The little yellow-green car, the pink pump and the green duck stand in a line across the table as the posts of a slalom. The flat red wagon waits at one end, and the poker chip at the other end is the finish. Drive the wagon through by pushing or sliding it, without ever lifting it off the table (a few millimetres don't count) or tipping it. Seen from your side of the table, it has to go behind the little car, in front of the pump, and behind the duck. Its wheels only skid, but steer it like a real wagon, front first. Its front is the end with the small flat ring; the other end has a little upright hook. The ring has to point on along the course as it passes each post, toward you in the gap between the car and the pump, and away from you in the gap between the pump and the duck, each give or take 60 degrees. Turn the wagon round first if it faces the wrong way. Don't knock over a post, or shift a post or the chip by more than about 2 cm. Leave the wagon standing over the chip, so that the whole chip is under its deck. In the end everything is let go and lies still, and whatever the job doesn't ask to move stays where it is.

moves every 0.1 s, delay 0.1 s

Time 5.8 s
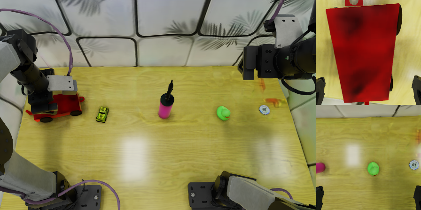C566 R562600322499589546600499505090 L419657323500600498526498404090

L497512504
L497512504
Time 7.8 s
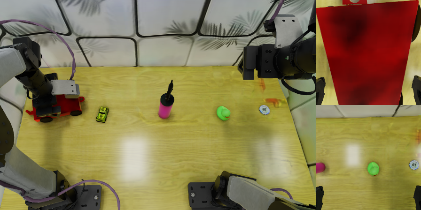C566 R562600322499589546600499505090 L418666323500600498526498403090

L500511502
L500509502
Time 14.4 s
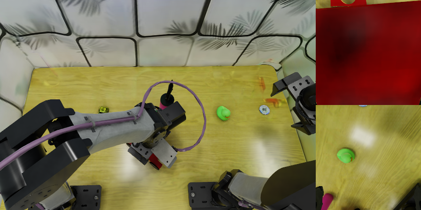C566 R589623305499599512546511412090 L501673288501600498441499420079

R505517491493514502500 L547495499500465500500
R505517491493514502500 L547494500500465500500
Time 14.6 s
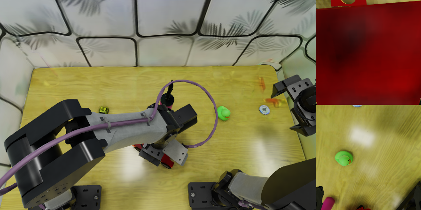C566 R589625304500599510540510409090 L508673288502600498453499412079

R504513492493511502500 L533495501500474500500
R503513491493510502500 L531495503500475500500
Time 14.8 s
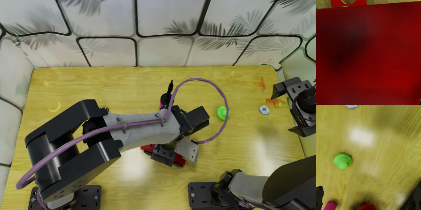C566 R590627304500600509535508407090 L515673288502600499466499406079

R502512492494510501500 L528495504500476501500
R501512491494509501500 L530495506500478501500
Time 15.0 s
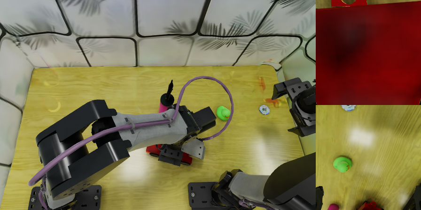C566 R591629304500600508531507405090 L519673288502600498477499403079

R501512491494509501500 L528495505500480501500
R501511492494508501500 L521495505500482501500
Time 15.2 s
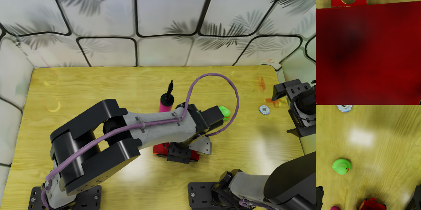C566 R591630304500600507527506404090 L524673289502600499486499401079

R500511492494508502500 L518495504500484501500
R500510492494507502500 L515495504500486501500
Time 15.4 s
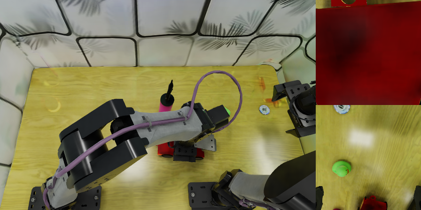C566 R592631303501600506524506403090 L527673290502600499494499400079

R499509492494506502500 L514495503500488501500
R499508491495505501500 L513495503501490501500
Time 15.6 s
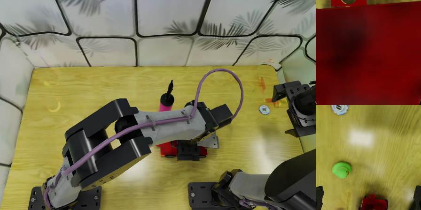C566 R592632304500600505521505402090 L529673291502600499500499400079

R499510491494506501500 L510497502501492502514
R499512491494507501500 L508499501501494502512
